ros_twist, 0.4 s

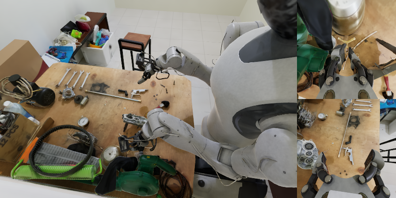R 459 -234 196, 81 13 -57, 16 -99 0, 121. L 412 155 71, 46 23 -86, 45 -89 0, 6. Camera 304 355 812, 9 -57 -82, -99 -15 0

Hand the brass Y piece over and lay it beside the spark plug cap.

right_twist: {linear: {x: 0.004, y: 0.030, z: 0.017}, angular: {x: -0.05, y: -0.14, z: 0.30}}
right_gripper: {position: 0.065}
left_twist: {linear: {x: 0.014, y: -0.024, z: 0.082}, angular: {x: 0.06, y: -0.22, z: -0.16}}
left_gripper: {position: 0.000}
